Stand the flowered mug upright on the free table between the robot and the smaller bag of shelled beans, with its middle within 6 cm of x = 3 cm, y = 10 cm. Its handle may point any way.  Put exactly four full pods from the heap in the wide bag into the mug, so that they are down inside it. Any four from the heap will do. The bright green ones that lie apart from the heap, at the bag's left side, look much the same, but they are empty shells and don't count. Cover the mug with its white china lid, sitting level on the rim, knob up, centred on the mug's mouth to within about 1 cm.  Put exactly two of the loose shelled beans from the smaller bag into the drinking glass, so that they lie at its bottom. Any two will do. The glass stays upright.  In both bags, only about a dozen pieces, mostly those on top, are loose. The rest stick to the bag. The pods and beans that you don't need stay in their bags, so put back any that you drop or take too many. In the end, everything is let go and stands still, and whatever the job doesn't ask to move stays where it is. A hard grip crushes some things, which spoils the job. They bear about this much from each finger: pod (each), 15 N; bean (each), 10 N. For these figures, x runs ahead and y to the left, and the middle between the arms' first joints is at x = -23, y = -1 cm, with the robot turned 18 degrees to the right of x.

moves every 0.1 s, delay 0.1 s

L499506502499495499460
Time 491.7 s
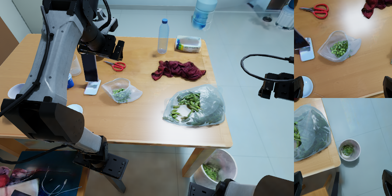C553 R596598326517588543594498467098 L464597371514588546595501469098

L499513504498491499460
L497522507498483498460
L496526510498478498461
L495526512499474498470
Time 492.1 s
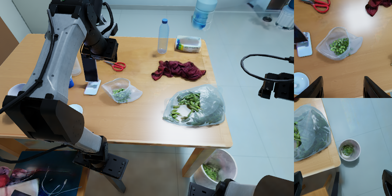C553 R596598326517588543594498467098 L464605371510591541598498480031

L494523514501472498489
L493524515502470497500
L493526516501469497500
L493527516500469497500
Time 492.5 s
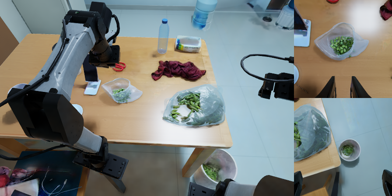C553 R596598326517588543594498467098 L463615374502592540600496505021

L493529517500469498500
L493531516499470498500
L493532515499470498500
L493531515499470498500
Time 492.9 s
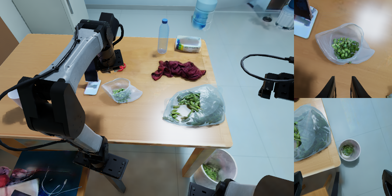C553 R596598326517588543594498467098 L463625377493593535594494533021

L493531514499470498500
L493531513498469499500
L493532512498469499500
L493533511498470499500
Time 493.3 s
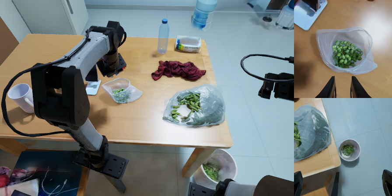C553 R596598326517588543594498467098 L462635381487595529581494558021

L493534509497470499500
L492532508497470499500
L492530508497470499500
L491529507498476500500
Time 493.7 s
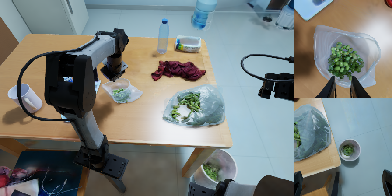C553 R596598326517588543594498467098 L462646384483596520563495578021

L491528507499482501500
L491519506500488502500
L488520503499492502500
L487519501499495503500
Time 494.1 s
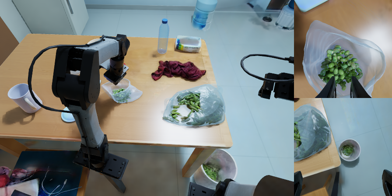C553 R596598326517588543594498467098 L462653387482597518552494585021

L487521500498496503500
L488520499498498503500
L490516500498498503500
L490513499498498503500
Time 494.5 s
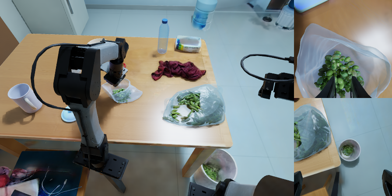C553 R596598326517588543594498467098 L460658388482597518550494586021

L490512499498499503500
L490513497497499503500
L490513496497499503500
L490512496497499503500
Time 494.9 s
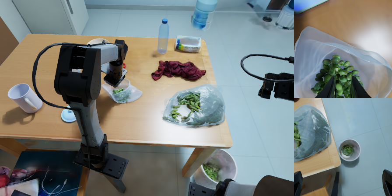C553 R596598326517588543594498467098 L460660389482597519549493587021

L491510496497500503500
L491509496497500503500
L492508495496500503500
L492507494496500503500
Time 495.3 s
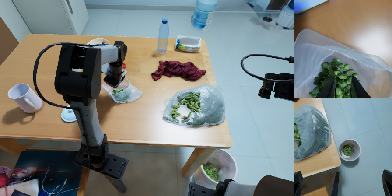C553 R596598326517588543594498467098 L459661389482596519549492587021

L492506494496500503500
L492506494496500503500
L492506494496500503500
L493505494496500503500
L495503495497500503500
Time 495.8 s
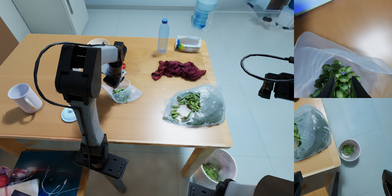C553 R596598326517588543594498467098 L458662389480596518549494587021

L498501496
L499500497
hold
hold
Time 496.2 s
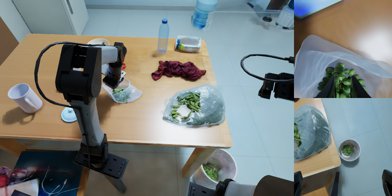C553 R596598326517588543594498467098 L457663389479596517549496587021

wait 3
L500504500
L499507500
L498511501
L497513504
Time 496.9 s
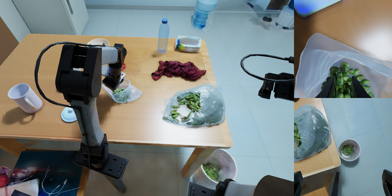C553 R596598326517588543594498467098 L457665387478597514549498587021

L497512506
L496510506
L497507507
L497505507
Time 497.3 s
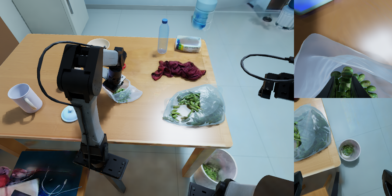C553 R596598326517588543594498467098 L456668387478597514549499587021

L498504507
L498504505
L498503505
L498503504
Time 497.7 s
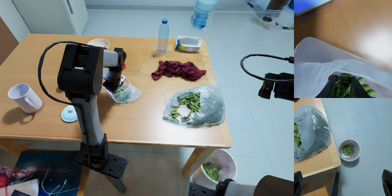C553 R596598326517588543594498467098 L456669387478596515550498587021

L498502504
L498502503
L498501503
L498501504
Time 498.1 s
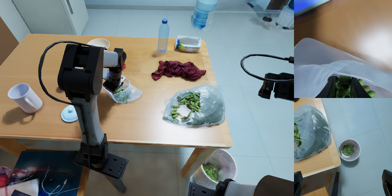C553 R596598326517588543594498467098 L456670388478596515550498587021

L498501503
L499501502
L500500502501501499492
L501500501500501499492
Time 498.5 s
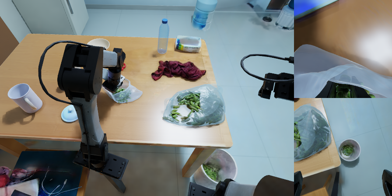C553 R596598326517588543594498467098 L455670388478596516549497587017

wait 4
L503494498
L504488497
L506481496
L507473495
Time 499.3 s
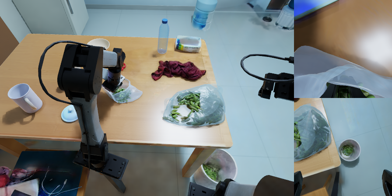C553 R596598326517588543594498467098 L455670388478597515550498587014

L507473498
L505474503504499499500
L505480505505499499500
L505484504504499500500
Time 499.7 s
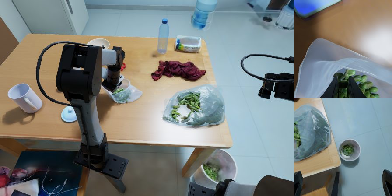C553 R596598326517588543594498467098 L455667386479597513550500587014

L505484505505499500500
L505484505505499500500
L503485506505499500500
L501489505503499500500
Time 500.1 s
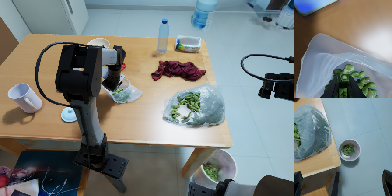C553 R596598326517588543594498467098 L456664387479597515550497587014

L500496502
hold
L499502499
L499502499
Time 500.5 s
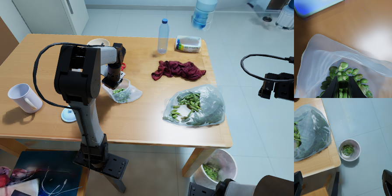C553 R596598326517588543594498467098 L457663387479596516549496587014

L499502500
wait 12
L503488497
L506474495
L500453499501502501500
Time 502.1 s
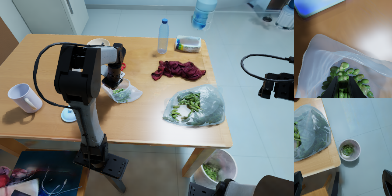C553 R596598326517588543594498467098 L457662387479597515549497587014

L492437502502503501500
L478428508503505502500
L467429510502507503500
L460438509500508504500
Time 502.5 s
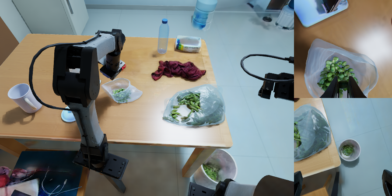C553 R596598326517588543594498467098 L454643393479595521552493585014

L460446508498509504500
L465462507496510504500
L467476509495510503500
L468489509494509502500
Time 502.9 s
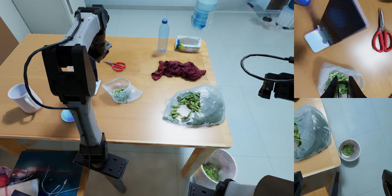C553 R596598326517588543594498467098 L442626399476594526557492582014

L467493512496509502500
L467495516498509501500
L467497518499509500500
L467499521500509500500
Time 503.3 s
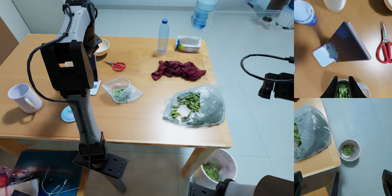C553 R596598326517588543594498467098 L430624405474593525561496579014

L467501521500509500500
L468503522500509500500
L468503522501509500500
L468507522501509500500
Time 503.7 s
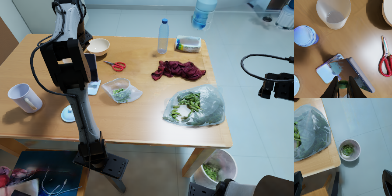C553 R596598326517588543594498467098 L418624412474593526566497575014

L469511521501508500500
L470517521501508500500
L472522521501508500500
L473524522503509500500
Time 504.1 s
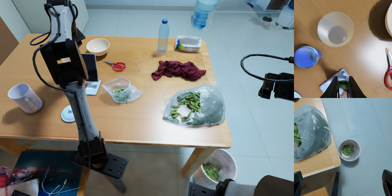C553 R596598326517588543594498467098 L408630418474593526570500572014

L474521523504508500500
L480513520505507500500
L482509520506506500500
L485507518505505500500
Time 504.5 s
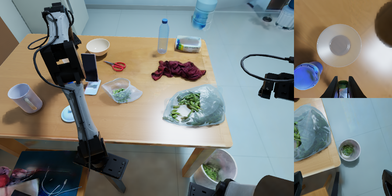C553 R596598326517588543594498467098 L402637422475593527573500568014

L486506517506505500500
L487507515505504500500
L490506511504503499500
L491506510504503499500
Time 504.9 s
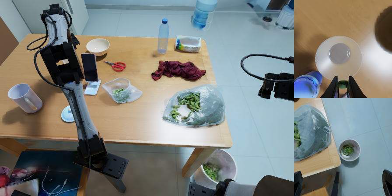C553 R596598326517588543594498467098 L398639425474592529575500566014

L491506511504502499500
L490504511505502499500
L492503510504502499500
L493503509504502499500
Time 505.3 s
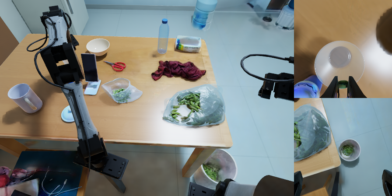C553 R596598326517588543594498467098 L397641426475592530575499566014

L493501509504501499500
L494501508504501499500
L493501508504501499500
L495501506503501499500
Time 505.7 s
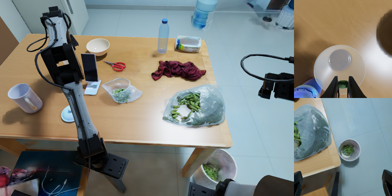C553 R596598326517588543594498467098 L396642427474592530575499566014

L495500506503501499500
L496500506503501499500
L496500505503501499500
L497500504503501499500
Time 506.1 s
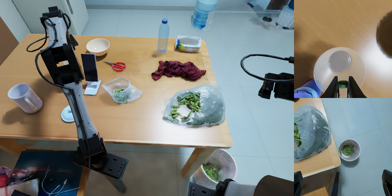C553 R596598326517588543594498467098 L395642428475592531576498565014

L498500503
L499501502
L501502500
L502501499
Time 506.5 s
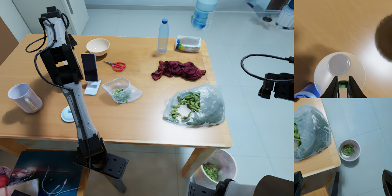C553 R596598326517588543594498467098 L394642429475591534576497565014

hold
L501498499
L501497499
L500497499
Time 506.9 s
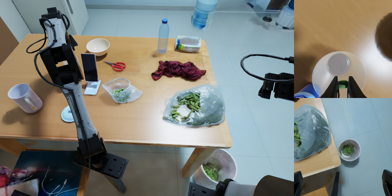C553 R596598326517588543594498467098 L395643429476591533576497565014

L500497499
L500496500
L500494500
L500494500
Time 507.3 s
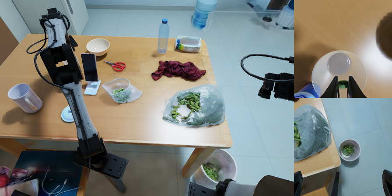C553 R596598326517588543594498467098 L395644428476591533576497565014

L500494500
L500494500
L500494500
L500495500
L500495500
L500495500
L500495500
L500496500
L500498500
hold
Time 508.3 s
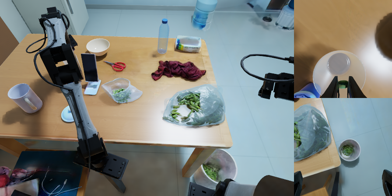C553 R596598326517588543594498467098 L395642428476591534576496565014

hold
hold
L497510501
L495519502499498499500
L493527504
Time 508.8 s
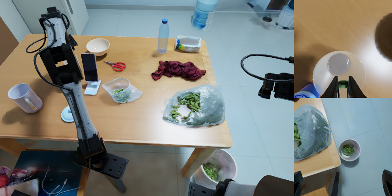C553 R596598326517588543594498467098 L395643428476591533576496565014

L490531507498499499500
L489538508497499499500
L489545508496499498500
L491543506496499498506
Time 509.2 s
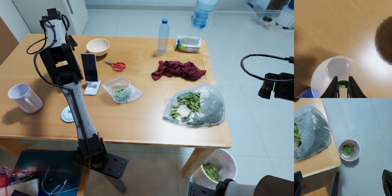C553 R596598326517588543594498467098 L393646430475590535576496565014

L493534504496499498506
L495525503497499499500
L495522502
L496525500497499498500
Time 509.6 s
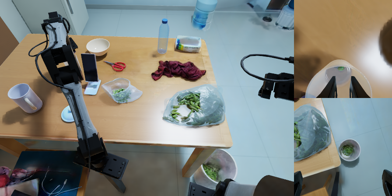C553 R596598326517588543594498467098 L392648431475590535576496565019

L496525500496499498500
L501510495497499498500
L506491490
L517462481499498499500
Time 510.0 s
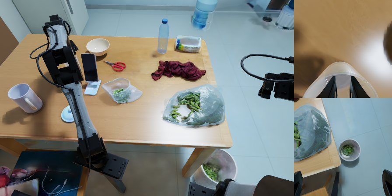C553 R596598326517588543594498467098 L392653431476592532575497566019

L526442474501496498500
L539428469502491496507
L532436477504492498507
L541443476503489496500
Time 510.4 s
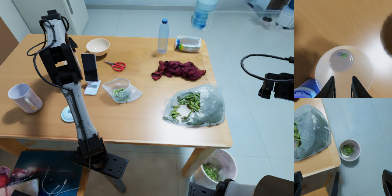C553 R596598326517588543594498467098 L397639425476592532571494570025

L541460474500487494500
L542467470498486492500
L543470468497485492500
L543470467498485493500
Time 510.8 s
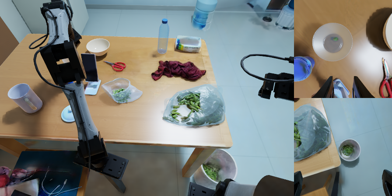C553 R596598326517588543594498467098 L408630421478593529563490577026

L544475465497485493492
L544480464496486492492
L544485465495486492500
L543489465494486492500
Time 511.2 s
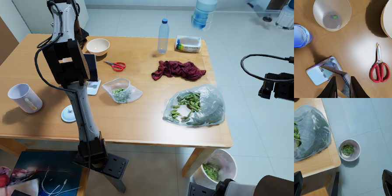C553 R596598326517588543594498467098 L421626413482595524552489584018

L544491465494486492500
L544491464494486492500
L544495464495485492500
L543498464495485491500
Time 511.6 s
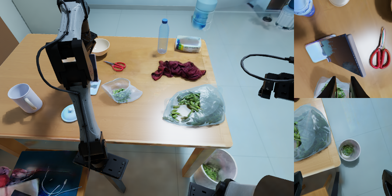C553 R596598326517588543594498467098 L433627406486598515541492591018

L541505466496484491500
L539510470497484491500
L536517473498485492500
L533520478499485492500
